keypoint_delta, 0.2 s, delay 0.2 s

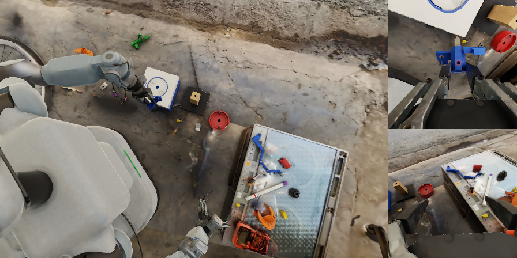R 111 878 -191, 55 57 61, 74 0 -67, 101. L -209 1031 237, 31 90 -29, 95 -29 12, 26. Camera 1253, 0 99 11, 100 0 0

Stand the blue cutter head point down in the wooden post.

L562503532518481492575464480
